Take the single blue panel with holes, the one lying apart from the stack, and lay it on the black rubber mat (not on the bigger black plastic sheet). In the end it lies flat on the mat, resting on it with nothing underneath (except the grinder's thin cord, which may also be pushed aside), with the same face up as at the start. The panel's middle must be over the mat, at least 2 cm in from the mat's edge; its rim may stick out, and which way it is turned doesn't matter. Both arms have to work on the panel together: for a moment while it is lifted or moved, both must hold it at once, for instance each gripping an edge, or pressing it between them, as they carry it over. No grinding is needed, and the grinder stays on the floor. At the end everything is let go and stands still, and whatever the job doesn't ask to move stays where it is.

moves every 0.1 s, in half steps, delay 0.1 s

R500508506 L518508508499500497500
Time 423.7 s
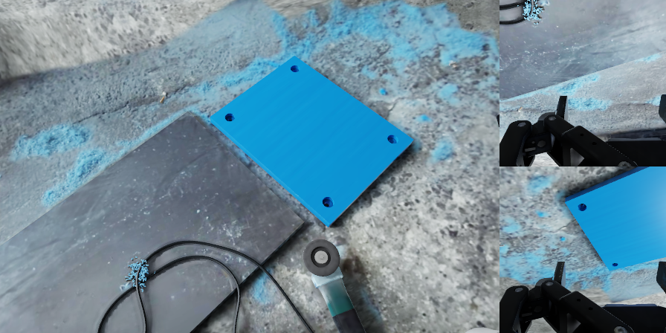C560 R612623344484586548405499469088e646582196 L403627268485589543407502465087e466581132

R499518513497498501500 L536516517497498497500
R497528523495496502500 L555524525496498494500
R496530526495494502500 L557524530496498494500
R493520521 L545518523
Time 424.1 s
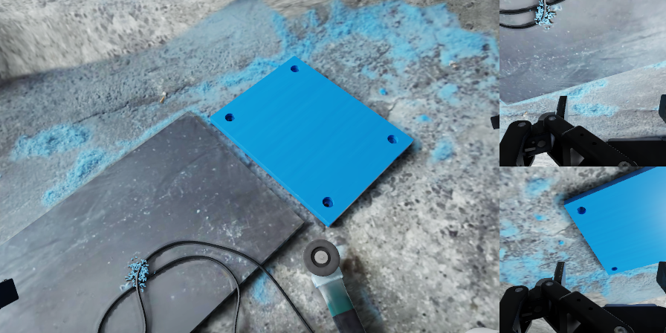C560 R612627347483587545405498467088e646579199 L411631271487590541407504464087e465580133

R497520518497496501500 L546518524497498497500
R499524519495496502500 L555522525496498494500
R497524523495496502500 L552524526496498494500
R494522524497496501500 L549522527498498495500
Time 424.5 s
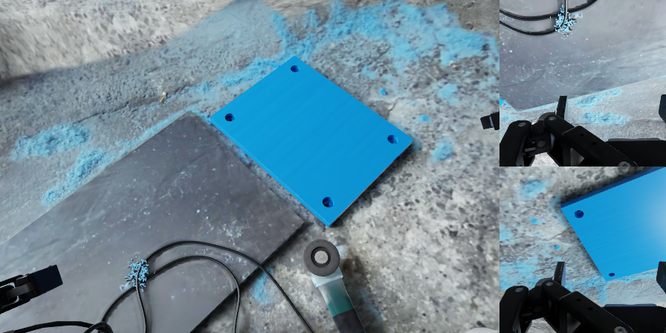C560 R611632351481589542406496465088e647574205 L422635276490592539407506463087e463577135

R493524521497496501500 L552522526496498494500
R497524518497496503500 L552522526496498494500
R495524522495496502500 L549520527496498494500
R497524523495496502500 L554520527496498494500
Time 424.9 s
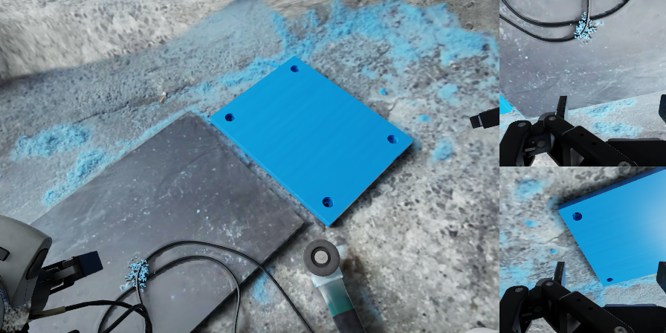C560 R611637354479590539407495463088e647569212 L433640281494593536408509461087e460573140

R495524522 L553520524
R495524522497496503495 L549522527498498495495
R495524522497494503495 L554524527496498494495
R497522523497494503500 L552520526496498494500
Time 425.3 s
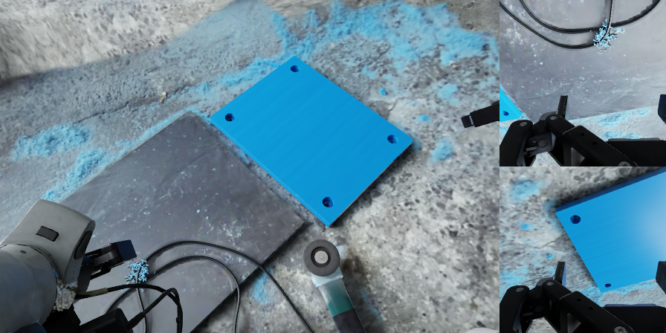C560 R610643358477591536408493461085e647565219 L443645286497594533409511460084e458568146

R497524523496496500500 L551520528498498495500
R495524522496496500500 L552522526496498494500
R495524522 L551522523496498494500
R495524522497496503500 L553520529496498494500
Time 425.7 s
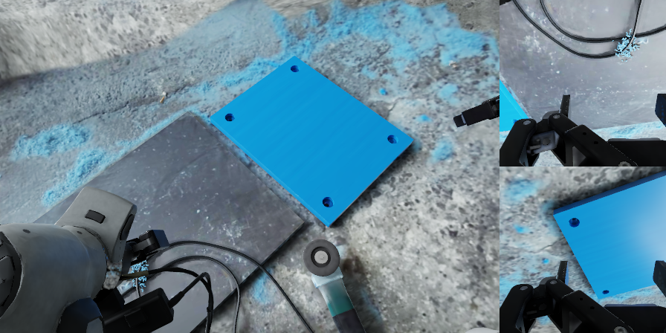C560 R610648363476592532410491458083e646561228 L454649291500595531410513458082e457564153

R496526520495496502500 L554522527496498494500
R497522523495496502500 L553522524
R494524524497496501500 L551520528498498495500
R495524522497496503500 L554520527497498492500
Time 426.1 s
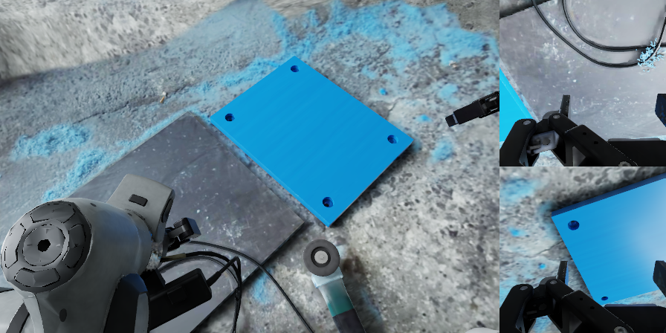C560 R609653367474592528411489456083e645558236 L465654296503596528411515457082e456559163

R499524519 L553522524496498494500
R497524523497496503500 L551522528495498496500
R494526524495494502500 L554522527496498494500
R497524523495496502500 L550520525498498495500
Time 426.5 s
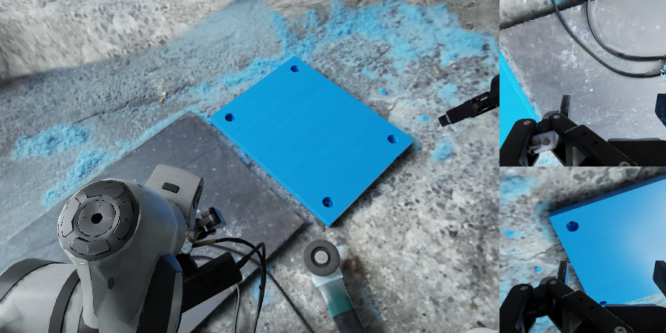C560 R608659370472593525412486454083e644557244 L476658301507597525412518455082e456557173

R496524524496496500500 L550522525498498495495
R495526522497496501500 L555522525496498494495
R498524521497496501500 L552522526496500494500
R497524523497496503500 L551524528496498494500
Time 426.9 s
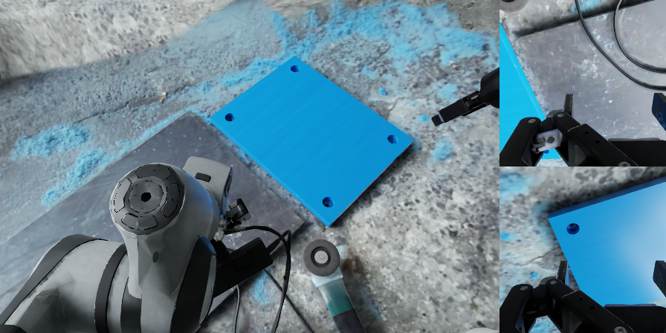C560 R608664374471593521414485452083e641555253 L487663306510597523413520454077e456555184

R495524522495496502500 L554522527496498494500
R498526521 L553520524
R495526522496496500500 L549522527497498497500
R495526522497496503500 L551524528496496494500
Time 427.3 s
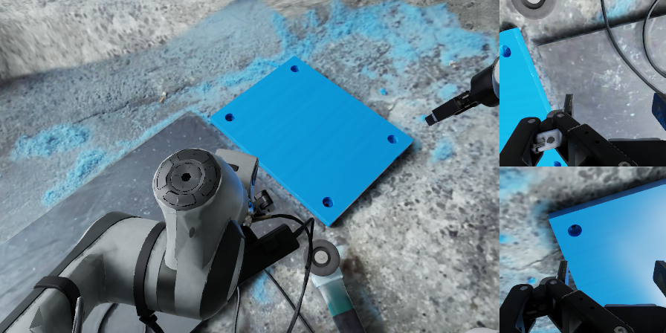C560 R607669378470594518415482450083e636555262 L498668311514597520415522453077e456555196

R500524522497496503500 L552520526496498494500
R496524520497496503500 L549522527496498494500
R496524520495496502500 L554522527498498495500
R498524521 L553522524497500497500
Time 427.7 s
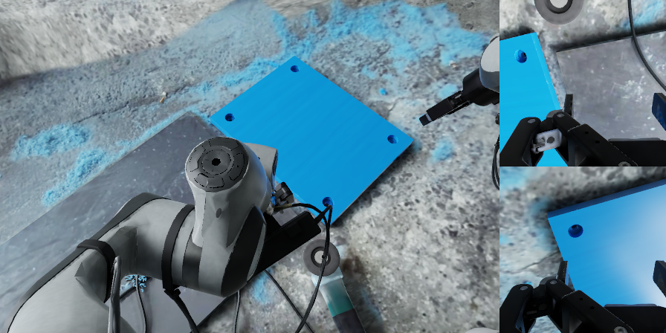C560 R607675382468594514417480449083e631556270 L508672316518597518417524451077e456557207

R495526522496496500500 L549524527495498496500
R494528519495496502500 L553520529496498494500
R500524520495496502500 L553520524496498494500
R498526521497496501500 L551522523496498494500
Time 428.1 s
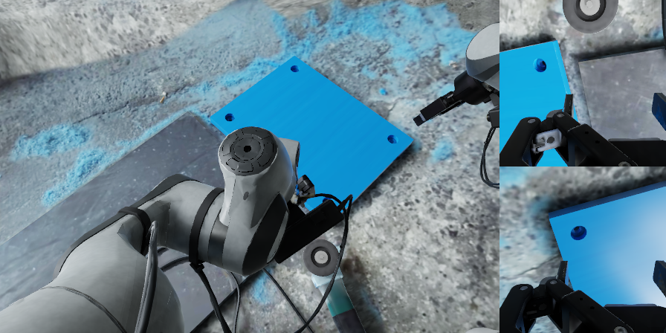C560 R606681386468594510418477447083e625558278 L520677321522596515418526449077e456560219

R496526520497496503500 L551522528497498497500
R497526518495496502500 L549522527497498497500
R498526521495496502500 L552526526495498496500
R496526520497496503500 L551524528496498494500
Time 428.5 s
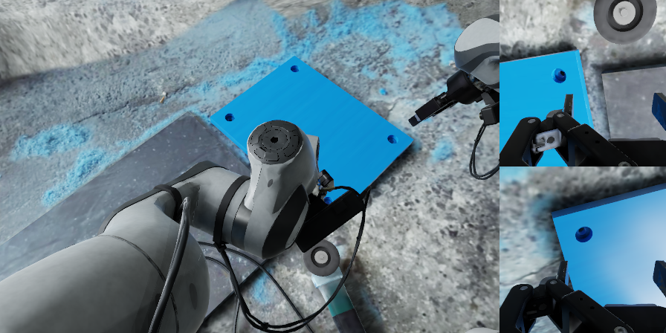C560 R606686390467594506420475446083e619561286 L530682325525596513420528447077e457565230

R499526517497496501500 L550522525
R499528517496496500500 L550526525497498497500
R495528517495496502500 L551526528496498494500
R498528516 L548526526496498494500
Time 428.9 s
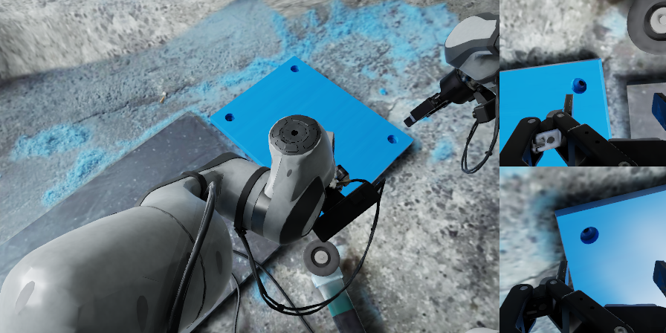C560 R605692393466594502422473444083e615564292 L541686330528595511421529446077e460572238

R500530515497496501500 L546532526495498496500
R497530512495496502500 L548532524497498497500
R497528512495496502500 L547530522497498497500
R499528508 L530536517497498497500
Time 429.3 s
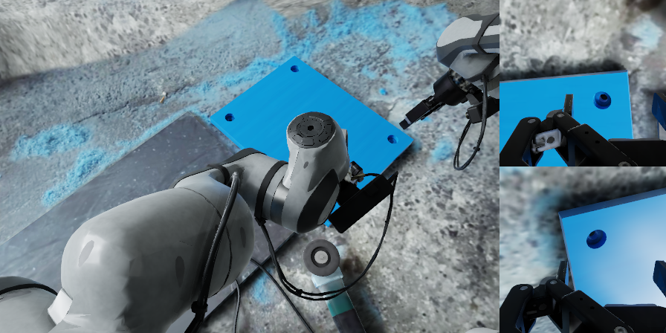C560 R605698395465594498423470443083e613569298 L551693335532594508423531444077e464580247

R497520503497498501500 L515534515497500497500
R499520502 L513534510498500495500
R501518503497498501500 L516528509
R499512502 L511516505
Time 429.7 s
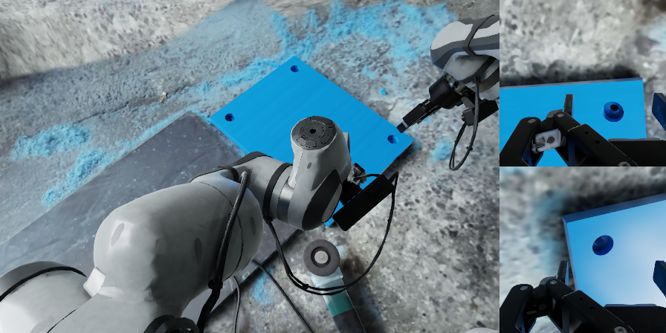C560 R605703395465594496424469443083e611571302 L555700337534594507424532443077e466586252

R499506502 L506512502498498499500
R498506504499498502500 L501514503
R499510502 L502518501
R501510503 L503516503499500497500
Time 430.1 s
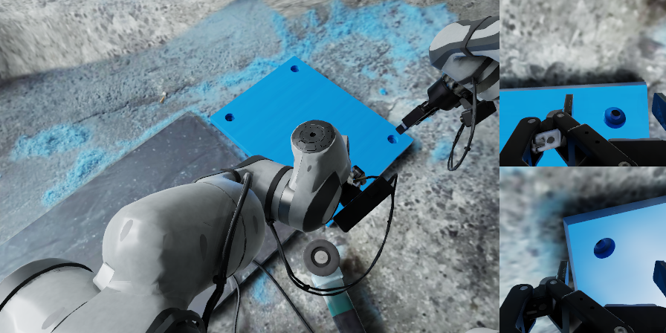C560 R605704395464593495425468442083e611573304 L556703337535594506425532442077e467588253

R499508502 L501514503
R499508502 L501514503
R499506502 L502510501
R501504503 L504504502
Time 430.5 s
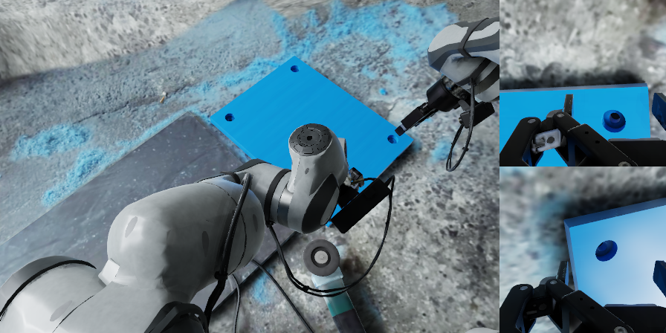C560 R605706395464593494425468442083e611573305 L556706337535593505425532442077e467590254

hold
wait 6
R496508500 L497508497
R492516499 L492516494
R490532498 L491532496
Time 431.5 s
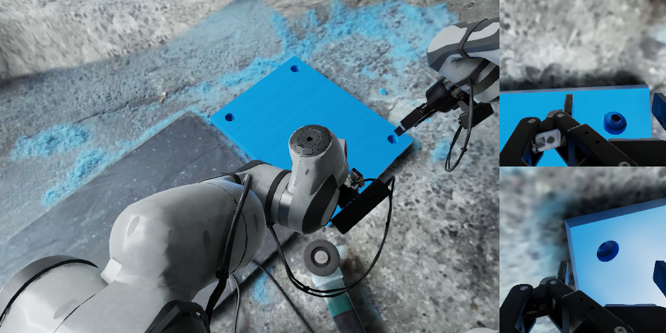C560 R605707395464593495425468442083e611574305 L556707337536593505425532442077e467591255

R493542497 L494540500
R496540498500498500500 L499542502
R498534499 L503536503
R499520502 L503522503
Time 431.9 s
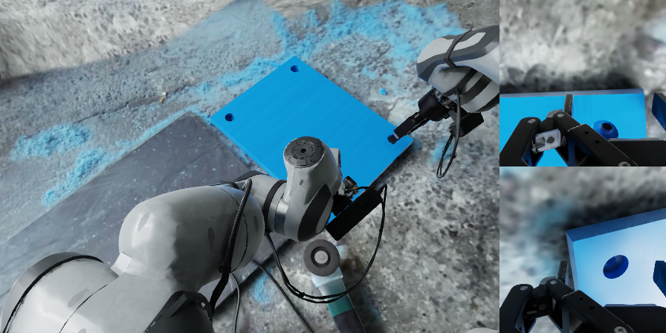C560 R603715395464593494426468442083e609577309 L555715337536593505425532441077e468594257

R500514500 L500512504
R493504495 L503502508
R487500490 L508498512
R488498488 L510498508
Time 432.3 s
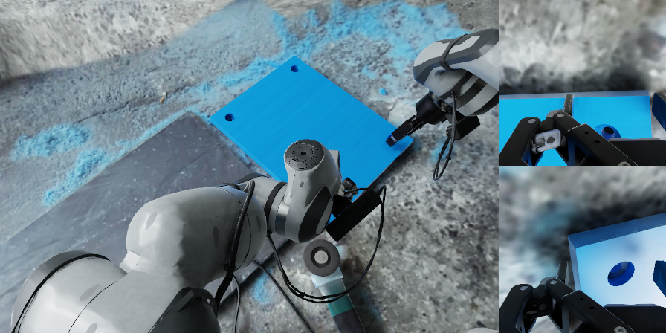C560 R602718394464593494426468441083e609579310 L556717338536593505425532442077e469596258

R488496488 L506498507
R487496484 L503496503
R486496477 L502496501
R484496472 L496496498
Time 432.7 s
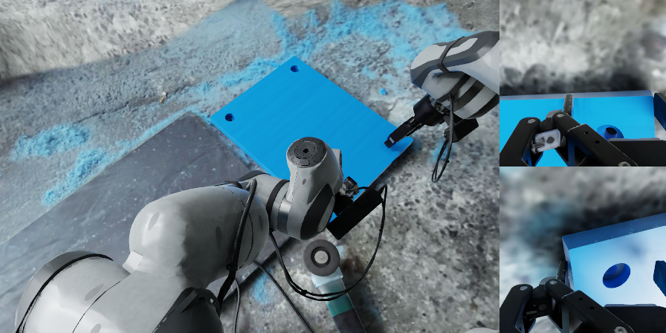C560 R602718394465594495425469441083e608578309 L556717338535593505425531442077e469596258

R483496467 L493496497
R482498466497500503495 L491496496
R480498466497500503495 L491496496
R478500465 L489494495
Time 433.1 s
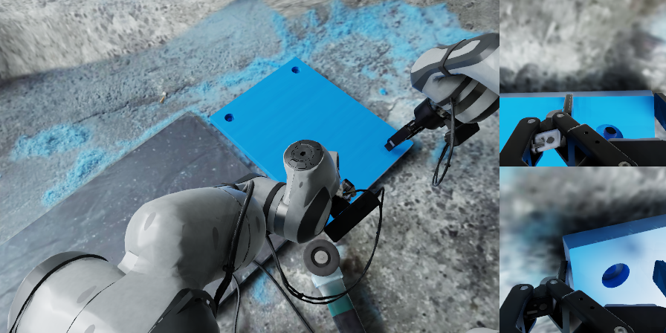C560 R601718391465594496425469442080e608576307 L554718336535594505425531441078e468595257

R474500463 L491494496
R476500464 L491492496
R477500462 L493492497
R478500465 L494492498
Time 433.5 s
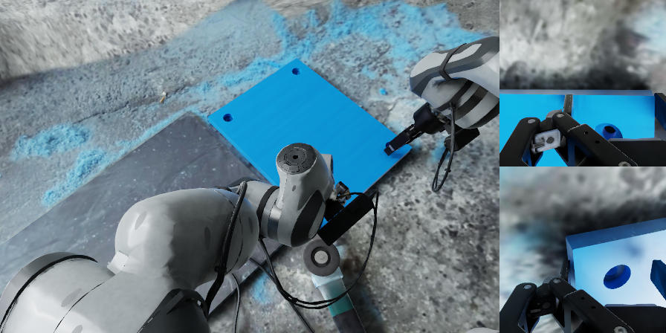C560 R600718387465594496425469442078e608575305 L550718335535594504425531441078e466593257

R477500467 L496492498
R481498473 L501492503
R481498479 L508490508
R479496483 L512488514
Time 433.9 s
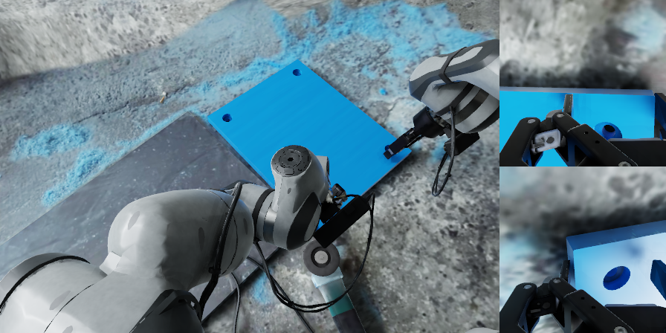C560 R599718385465594496425470442078e609574304 L548718334535594504425531441078e465592256

R479496483 L515484515
R477496482 L518482518
R477496482 L518482518504498495500
R477496482 L518482518504498495500
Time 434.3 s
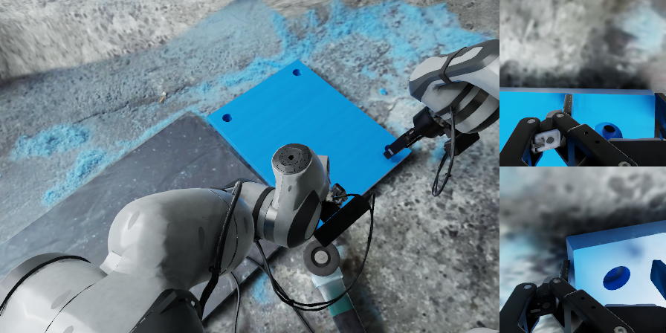C560 R599718385465594496425470442078e609574304 L548718334534594503425529441078e465592256

R477496482 L518482518506498496500
R477496482 L518482518506500496500
R477496482 L518482518506500496500
R477496482 L518482518506498496500
R477496482 L518482518506498496500
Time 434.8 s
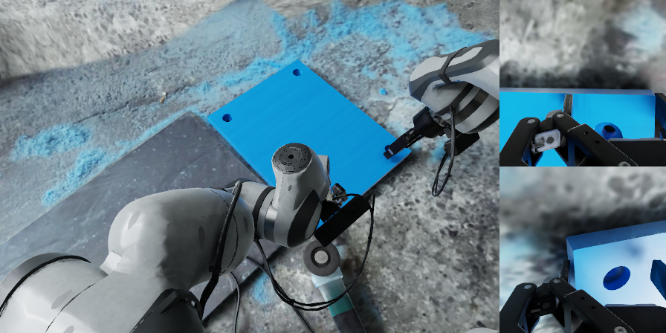C560 R599718385465594496425470442078e609574304 L548718334534594503425529441078e465592257

R477496482 L518482518506498496500
R477496482 L518482518506498496500
R477496482 L518482518506498496500
R477496482 L518482518506498496500
R477496482 L518482518506498496500
R477496482 L518482518506498496500
R474496478 L520482519506498496500
R471496477 L522480520506498496500
R472490480494498504500 L521476522506500496500
R474486480494498504500 L521472522506500496500
R472478480494498504500 L521464522507498494500
R472474480496498505500 L521460522507498494500
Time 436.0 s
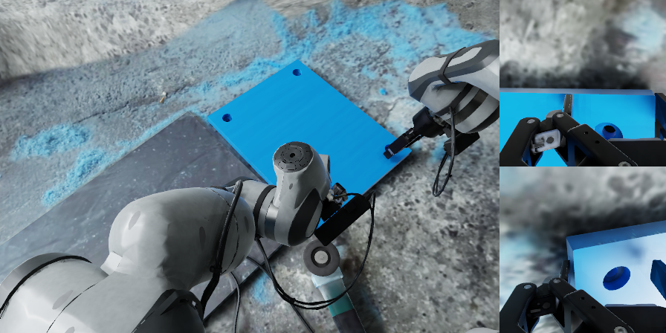C560 R599717385466594496424470442078e609573304 L549717334534594503424529441078e466592256

R472470478495498507500 L519456521507498494500
R471470477493498506500 L518456520507498494500
R500500500500500500500 L500500500500500500500
R500500500 L500500500500500500500
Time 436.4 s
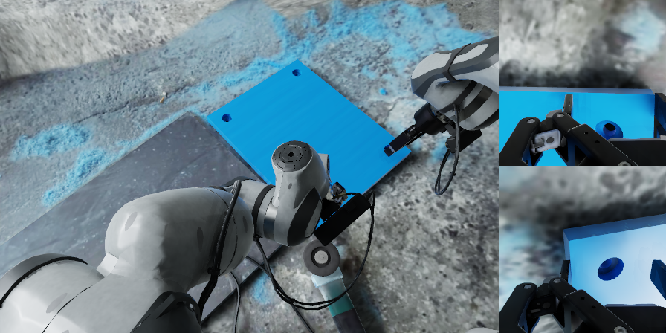C560 R599714385465594496425470441078e610572302 L548716333534594503425529441078e465591256

R501516498 L501516503
R499516497 L501508503
R499516497 L499504502
R499516497
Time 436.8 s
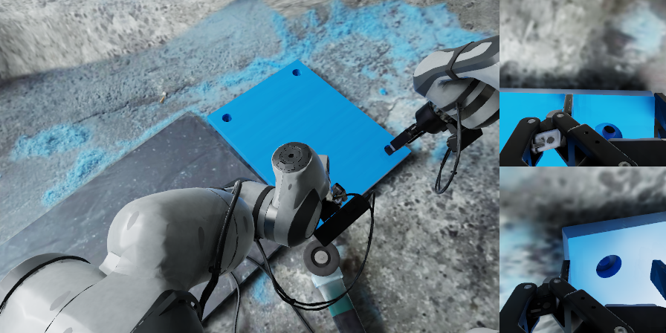C560 R599713385464593496425469442078e610572302 L548718333534594502425529441077e465592256

R499516497
R506516502 L497500501
R510518506 L497500501503500499500
R508524506 L495502502505500498500
R501516503497500501500 L496502500506500496500
R495514496 L496500498
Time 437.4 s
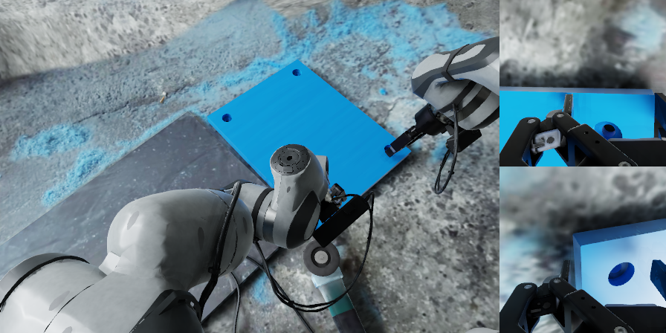C560 R600717386465594495425469442078e609574305 L548718334535594504425531442077e465592256

R495518496 L499500497
R492510494 L502498501
R490504492 L505496504
R500500500 L500500500
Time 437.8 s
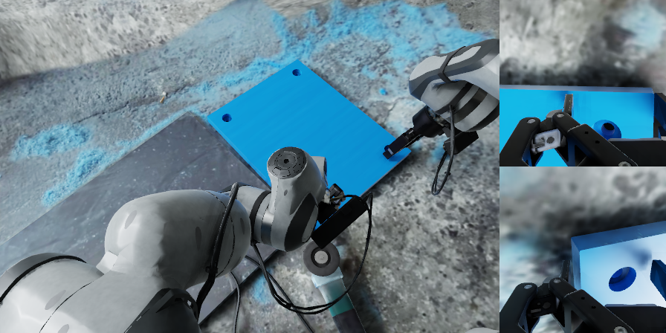C560 R599719385465593495425468442078e609575306 L548718334536593505425532442077e464592256

hold
R510500506
R508500508
R505500504
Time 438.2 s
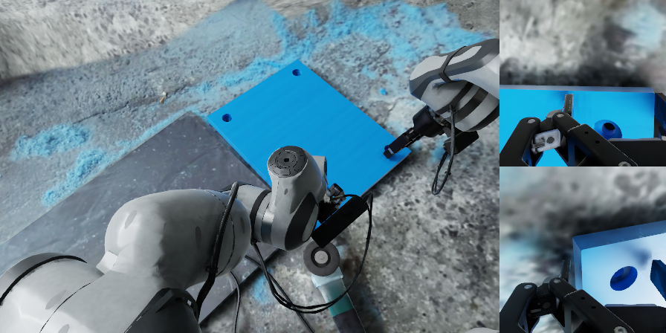C560 R600719386465593495425468442078e609575306 L548718334536593505425532442077e464592256

hold
hold
hold
R499494493 L499496497
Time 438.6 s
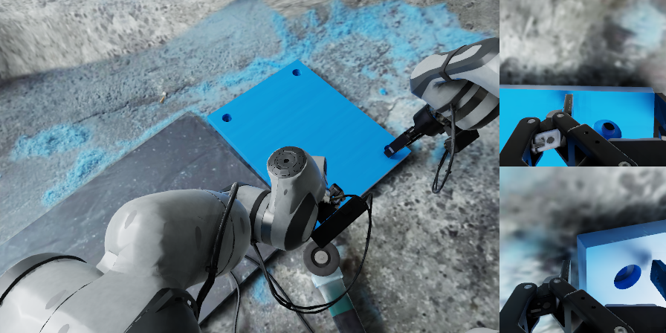C560 R600719386465593495425468442078e609575306 L548718334536593505425532442077e464592256

R498490490 L498494495
R497488492499500502500 L497494492
R499492497 L498496495
hold
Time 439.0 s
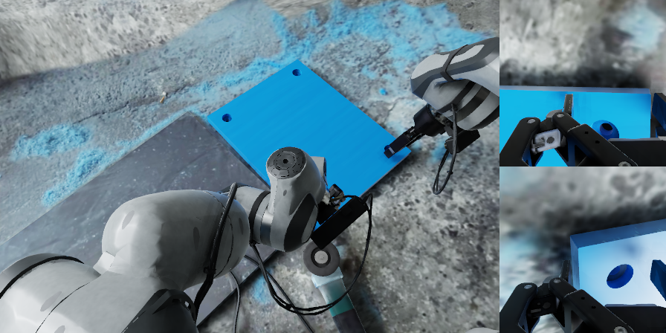C560 R600717385464593494425468442078e609574305 L547717333536593505425532442077e464591256

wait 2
R497500497 L503498503
R492500494 L508498508
R487500490 L511496509
R487498490 L511496509
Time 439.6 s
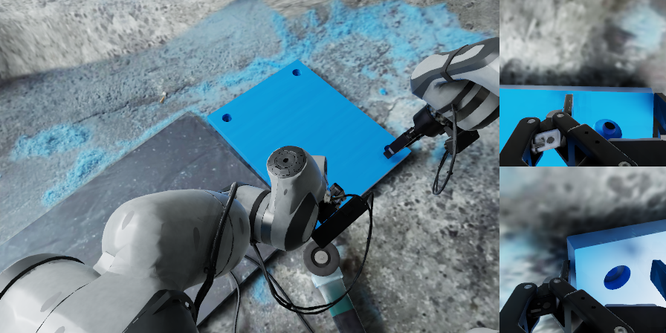C560 R599717385464593494425467442078e609574305 L548717334536593505425532442077e464591256

R487496490 L511496509
R481496488 L516492513
R476494484 L519490517
R476494484 L519488517
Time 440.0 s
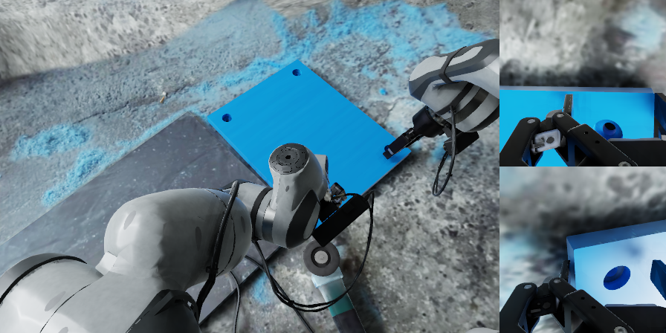C560 R599718385465594495425469442078e609574304 L548717334535594503425530442078e465591256

R476494484 L519488517
R476494484 L519488517506498496500
R476494484 L519488517506498496500
R476494484 L519488517506498496500
R476494484 L519488517506498496500
R476494484 L519488517506498496500
R476494484 L519488517506498496500
R476494484 L519488517505498498500
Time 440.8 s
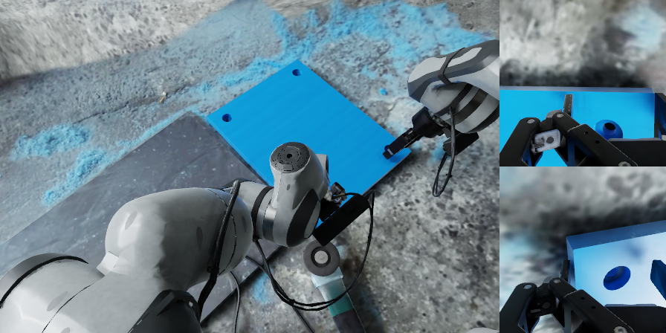C560 R599718385466594496425470442078e609574304 L548717334535594503425530441078e465591256

R476494484 L519488517505498498500
R476494484 L519488517505498498500
R476494484 L519488517504500495500
R476494484 L519488517504500495500
R476494484 L519488517504500495500
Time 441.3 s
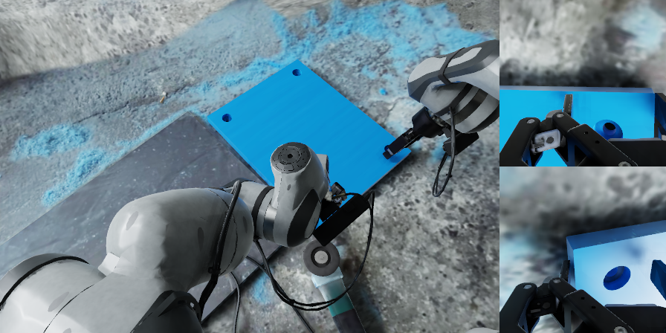C560 R599718385466594496425470442078e609574304 L548717334535594503425530441078e465591256

R476494484 L519488517506498496500
R476494484 L519488517506498496500
R475488483 L520480519506498496500
R475480483 L522474520
R475472483 L520462519
R473466482496498505500 L520454519
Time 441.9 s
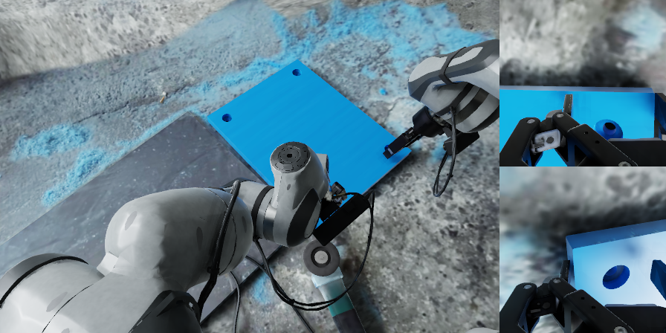C560 R599716385466594496424470442078e609573303 L548716334535594503425530441078e465591256

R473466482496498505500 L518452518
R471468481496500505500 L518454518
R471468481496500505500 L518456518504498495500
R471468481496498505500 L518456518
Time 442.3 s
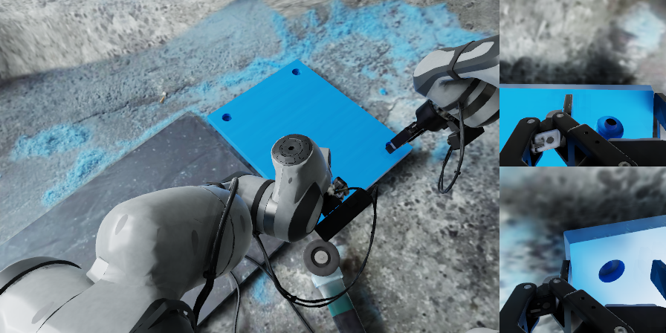C560 R597710384465593495425468442078e611570300 L549709336536593505425532442077e465588254

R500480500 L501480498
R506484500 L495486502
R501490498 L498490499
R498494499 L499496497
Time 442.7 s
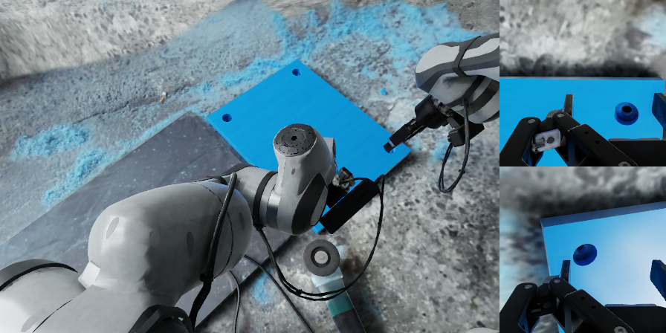C560 R595706383464593494426468442078e612568297 L550704337537593506426533442077e464586253

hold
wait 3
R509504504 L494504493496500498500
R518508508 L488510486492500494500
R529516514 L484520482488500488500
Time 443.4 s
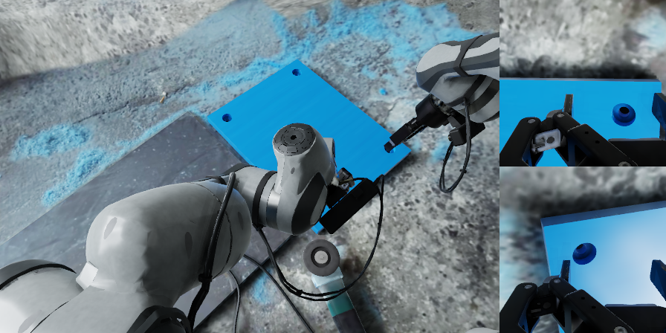C560 R596706383464593494425468442078e612568297 L550704336537593504426532441077e463587253

R530520517 L483528484485500485500
R516532513 L493536491483500484500
R504540506 L503538497485500485500
R495540502 L510534502486502486500
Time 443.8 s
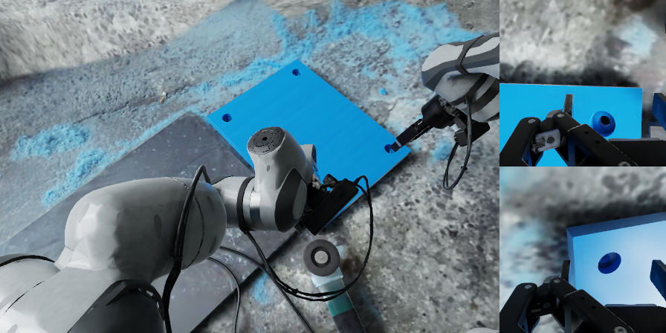C560 R601711385464593494425468442078e612571301 L546711333546589494430532436077e457590257

R497530503 L506528500489500489500
R498516504 L503516503492500492500
R498512504 L502508501496500494500
R492508499 L510502506
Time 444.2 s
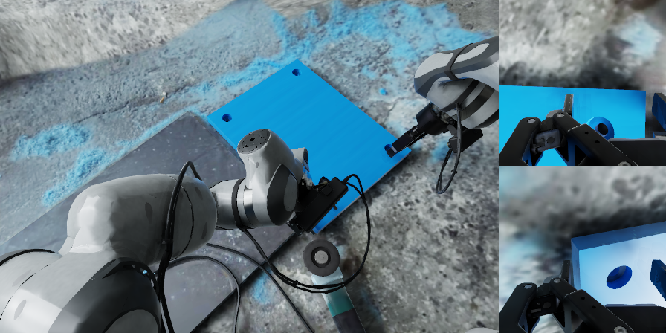C560 R601717385464593494425468442078e611574305 L547716333552585488432532434077e454597262

R487504495 L511502511
R492500494 L511500509
R492498494 L508500506
R487498490 L510498508
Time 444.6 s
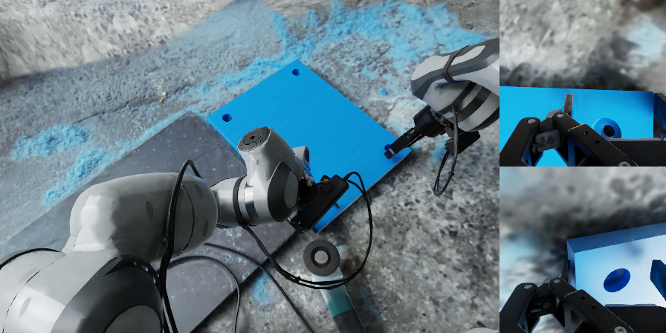C560 R600718385465593494425468442078e610574305 L548716334553584487432533434077e454598262

R485498489 L511498511
R480498485 L514494514
R476496484 L518490518
R475496481 L520490519
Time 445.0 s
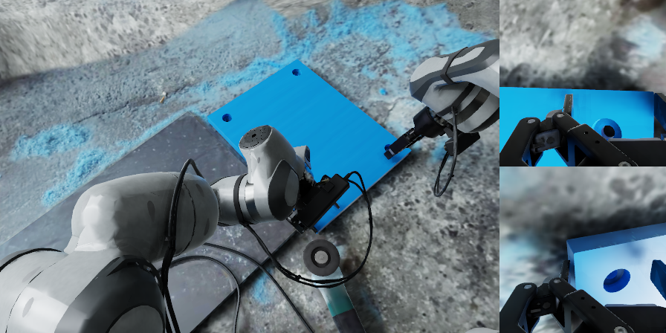C560 R600718385466594495425470442078e610574304 L549716334552584486432531434078e455599262

R475494481496500505500 L518490518
R475494481496500505500 L518488518
R475494481496498505500 L518488518
R475494481496498505500 L518488518
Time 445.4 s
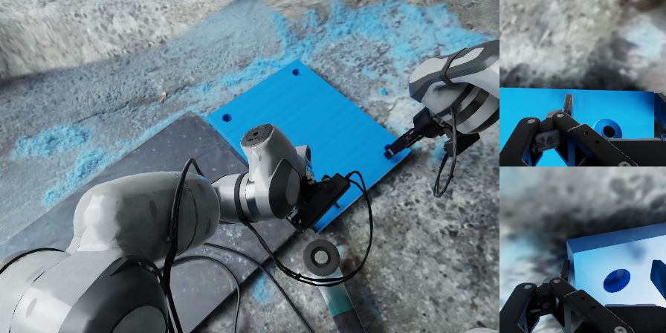C560 R600718385466594496424470442078e610573304 L549716334552584485431530434078e455599262

R475494481496498505500 L518488518
R475494481496498505500 L518488518
R475494481496498505500 L518488518
R475494481496498505500 L518488518
R475494481496500505500 L518488518
R475494481496500505500 L518488518
R475494481496498505500 L518488518
R475494481495498507500 L518488518
R475494481495498507500 L518488518
R474492480495498507500 L520482519
R471490481496500505500 L521476522
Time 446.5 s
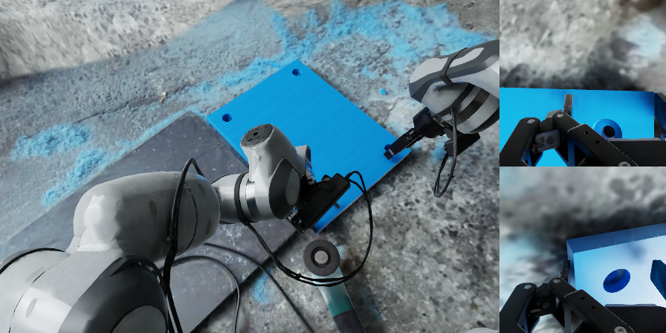C560 R600718385466594496425470442078e610573304 L549716334552584485431530434078e455599262

R469490481496500505500 L521476522
R469484481496498505500 L521468522
R469478481496498505500 L521464522505498498500
R469478481495498507500 L521464522505498498500
